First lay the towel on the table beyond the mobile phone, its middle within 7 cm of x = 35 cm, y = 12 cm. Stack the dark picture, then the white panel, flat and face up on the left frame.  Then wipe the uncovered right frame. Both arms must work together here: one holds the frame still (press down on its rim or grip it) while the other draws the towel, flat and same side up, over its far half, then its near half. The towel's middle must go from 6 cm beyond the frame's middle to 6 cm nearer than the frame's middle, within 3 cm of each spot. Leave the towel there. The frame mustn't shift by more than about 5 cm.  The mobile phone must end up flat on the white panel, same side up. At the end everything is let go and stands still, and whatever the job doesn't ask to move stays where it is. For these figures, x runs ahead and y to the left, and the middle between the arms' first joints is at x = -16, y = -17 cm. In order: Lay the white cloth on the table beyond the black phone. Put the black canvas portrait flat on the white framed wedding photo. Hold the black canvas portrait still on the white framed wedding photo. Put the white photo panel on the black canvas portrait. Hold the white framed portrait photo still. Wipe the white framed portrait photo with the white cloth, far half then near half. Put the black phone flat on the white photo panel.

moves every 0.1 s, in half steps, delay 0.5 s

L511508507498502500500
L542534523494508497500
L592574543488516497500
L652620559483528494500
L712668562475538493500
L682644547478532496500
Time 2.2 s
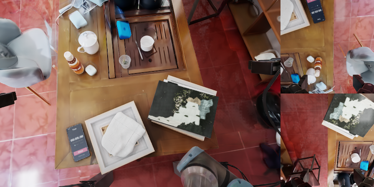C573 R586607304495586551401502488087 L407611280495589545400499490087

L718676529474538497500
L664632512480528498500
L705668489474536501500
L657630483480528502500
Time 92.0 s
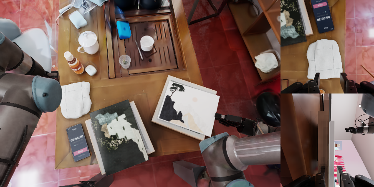C573 R589702284406503534497400501027 L413659304500600500401500486044

R496500502
hold
hold
hold
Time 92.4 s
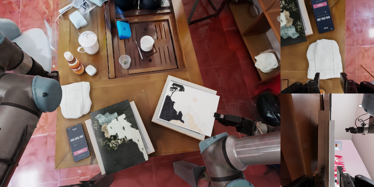C573 R588702284406503534497400501027 L413659304500600500401500486044

R500500500498498498473
R500500500498498498473
R500500500500500500473
hold
R500500498500500500490
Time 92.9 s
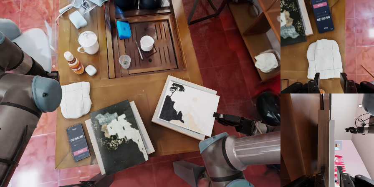C573 R587702285406503534497400501027 L413659304500600500401500486044

R500500498500500500490
R500500498500500500490
hold
hold
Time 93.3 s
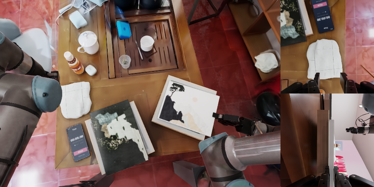C573 R587702285406504533496400502010 L413659304500600500401500486044

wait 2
R500486502
R500472502
R500438502
R500408502
R500382500
R500366500
R500392500
R498424500
R498456500
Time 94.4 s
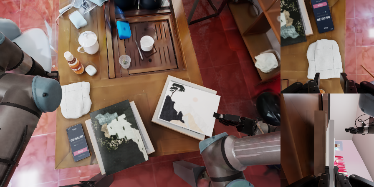C573 R587700285406504533496400501011 L413659304500600500401500486044

R500478500
R500490502
R502494502
hold
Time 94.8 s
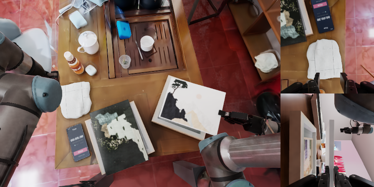C573 R587685285406504533496400501010 L413659304500600500401500486044

hold
hold
hold
hold
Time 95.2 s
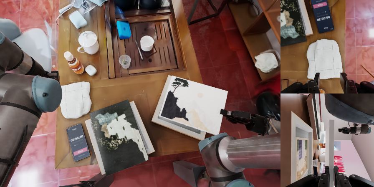C573 R587681284406504533496400501010 L413659304500600500401500486044

hold
R500502502500494500490
R499500506500486500490
R499498512500474498490
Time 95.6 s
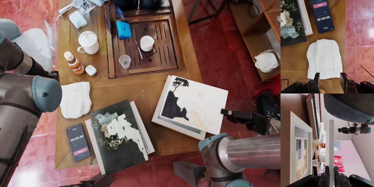C573 R587681285406504533496400501010 L413659304500600500401500486044

R496494518500464498490
R493494527500454498490
R488492539498444498490
R478490552498434496490
R467490565498426496490
R451488577501418494490
R432488587501412494490
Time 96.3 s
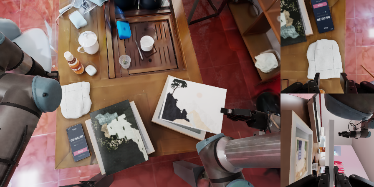C573 R587681286403505525496400501010 L413659304500600500401500486044

R407488596501408494490
R380488601501402494490
R352488600501400494490
R322488595503396494490
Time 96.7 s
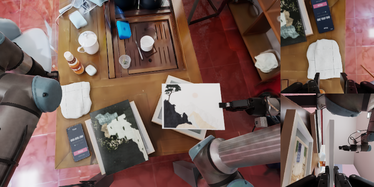C573 R585680292400506499494400500010 L413659304500600500401500486044

R293490583503394492490
R269490567503394492490
R247492544505394492490
R300494524503420494490
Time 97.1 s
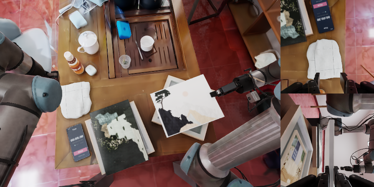C573 R576678303408509462492400497010 L413659304500600500401500486044

R290494502504422496490
R281496479504422496490
R261496459504416496490
R309496460502434496490
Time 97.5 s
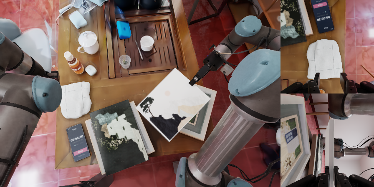C573 R552677314433512427492401492010 L413659304500600500401500486044

R303498442504432496490
R305498424504432496490
R298498403504430496490
R299500387504430496490
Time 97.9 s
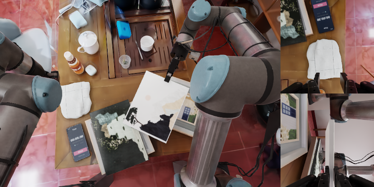C573 R530676316459514410493401488010 L413659304500600500401500486044

R314500380504434498490
R336500381504440498490
R365500390504448498490
R396500406504458498490
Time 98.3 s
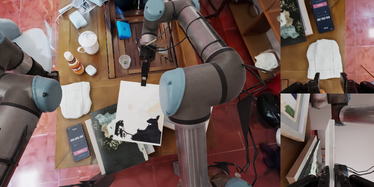C573 R501676310491517402496401484010 L413659304500600500401500486044

R427500429502470498490
R455502455502482500490
R475502473500490500490
R487502487
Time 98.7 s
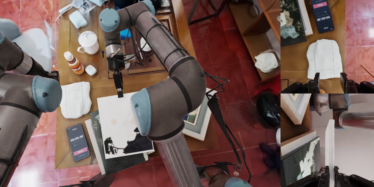C573 R478676296519518404500402481010 L413659304500600500401500486044

R495500493
hold
hold
hold
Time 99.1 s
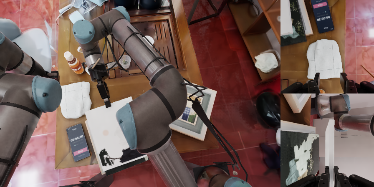C573 R468676287532520407503402480010 L413659304500600500401500486044

hold
hold
R502512502
R502524502504500500490
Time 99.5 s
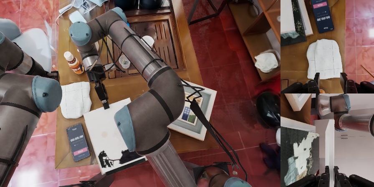C573 R467676286534520408503402480010 L413659304500600500401500486044

R500528502
R500536500
R500540500506500501490
R500534500
R500536502506500503490
R500536502508500503490
R500530502508500503490
R500528502510500503490
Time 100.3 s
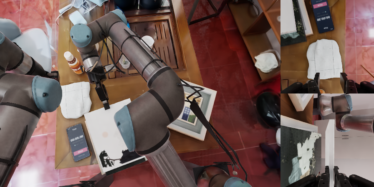C573 R467679286534521408504402479010 L413659304500600500401500486044

R498528504512500503490
R498526504512500503490
R498526504514500504490
R498524504511500505490
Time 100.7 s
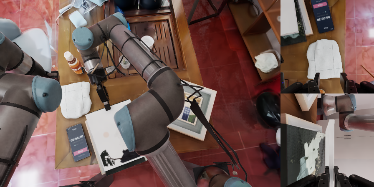C573 R467683286534522409504403478010 L413659304500600500401500486044

R497522506511500505490
R497520506511500505490
R498518504510500503490
R498518504510500503490
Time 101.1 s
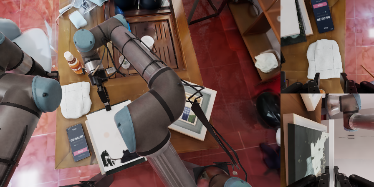C573 R467687286533527410505404474011 L413659304500600500401500486044

R500516504510500503490
R500514504508500503490
R500512504508500503490
R498512504506500503490
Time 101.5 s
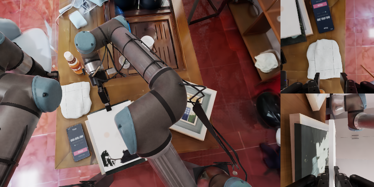C573 R466690287533531411507405470012 L413659304500600500401500486044

R498510502506500501490
R498508502
R498506502506500501490
R500506502
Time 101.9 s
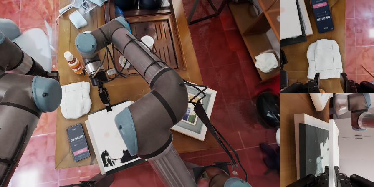C573 R466692287533534412508406466013 L413659304500600500401500486044

R500506502506500503490
R500506502
R500508502
R498508504506500503490
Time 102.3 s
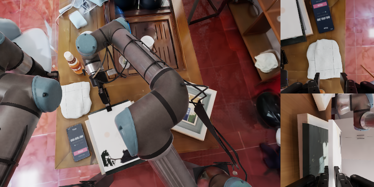C573 R466694287533536413509407465013 L413659304500600500401500486044

R498508504
R498506504506500503490
R498506504
R500506502
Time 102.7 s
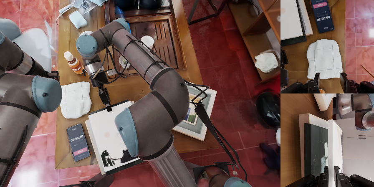C573 R466694287533537413509407463014 L413659304500600500401500486044

hold
hold
hold
hold
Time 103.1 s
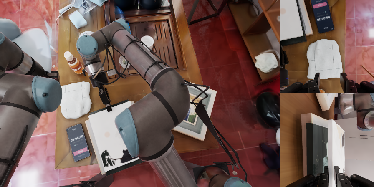C573 R466696287532539414510408462014 L413659304500600500401500486044

hold
hold
hold
hold
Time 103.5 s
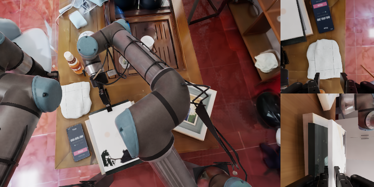C573 R466696287532540414510408461014 L413659304500600500401500486044

hold
hold
hold
R500500500500500500514
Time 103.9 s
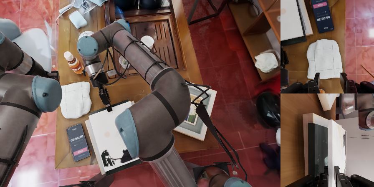C573 R466696288532541414511409461014 L413659304500600500401500486044

R500500500500500500512
R500500500500500500512
R500500500500500500512
hold
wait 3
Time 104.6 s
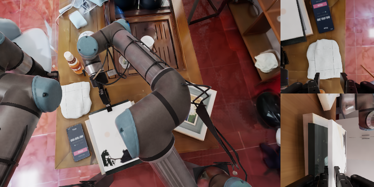C573 R466696288532541415511409460019 L413659304500600500401500486044

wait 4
R495492509
R492486519
R489482529
R488482533
R488464537
R486446539
R488452531
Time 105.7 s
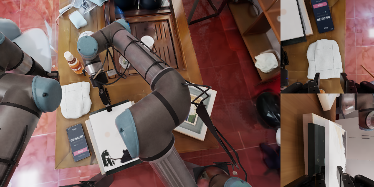C573 R466696288532541415511409460026 L413659304500600500401500486044

R494464521
R497480512
R499492506
hold
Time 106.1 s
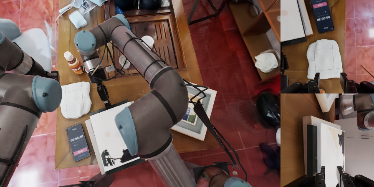C573 R464693292532541415511409460026 L413659304500600500401500486044

hold
hold
hold
hold
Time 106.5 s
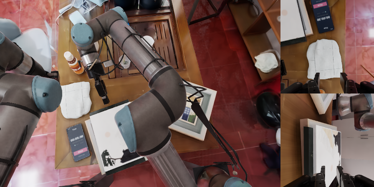C573 R463687294532541415511409460026 L413659304500600500401500486044

hold
hold
hold
R505500507
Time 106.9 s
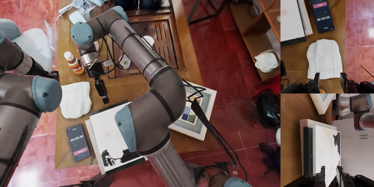C573 R463687295532541415511409460026 L413659304500600500401500486044

R526502523500508500500
R557504551498518500500
R598506579494530499500
R639506608492544499500
R683508627490556499500
R726510636488568501500
R685508605490554501500
R714508599490562503500
R740510587488568503500
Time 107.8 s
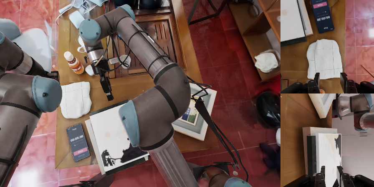C573 R469688300527540412508408461026 L413659304500600500401500486044

R696506564492556503500
R729508556490566503500
R753508539487574505500
R704506525491560505500
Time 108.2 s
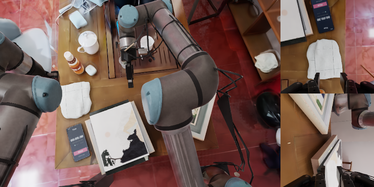C573 R493690316505535407498406465026 L413659304500600500401500486044

R730506510489568507500
R741508489489574507500
R759508467489584509500
R705506467491568507500
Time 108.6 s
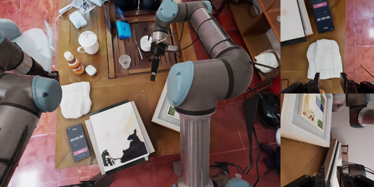C573 R519691325480531407491405470026 L413659304500600500401500486044

R701504448491570507500
R689502433491572509500
R684502420491574509500
R673502411493576509500
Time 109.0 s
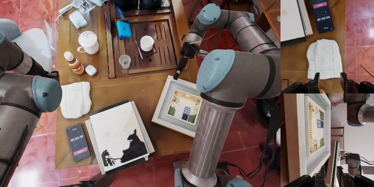C573 R543693327457526414486404477026 L413659304500600500401500486044

R649500410493570509500
R622498417495562509500
R592498430497550508500
R564498447497538506500
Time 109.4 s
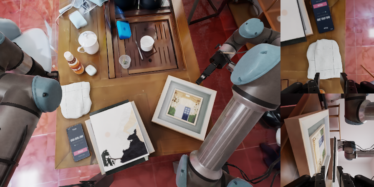C573 R573694321429520433484402487026 L413659304500600500401500486044

R538498466500524504500
R520498480500514502500
R511498491500508500500
R504496496
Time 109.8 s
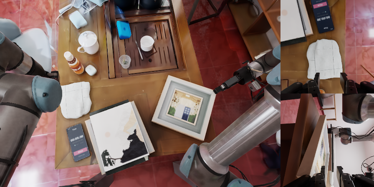C573 R591694312413516453485401495026 L413659304500600500401500486044

R502496498
hold
hold
hold
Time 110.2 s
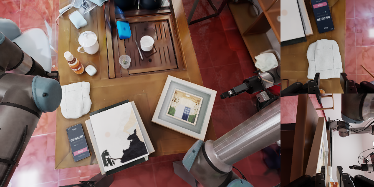C573 R598694306407513466487401498026 L413659304500600500401500486044

hold
hold
hold
hold
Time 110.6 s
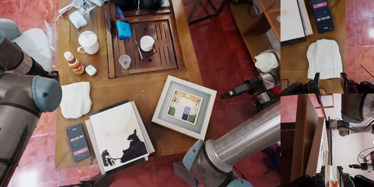C573 R599694305406513468487401498026 L413659304500600500401500486044

R498512500500498500512
R496522500500498500512
R494532499500498500512
R492538497500500500511
R492542497
R491542495
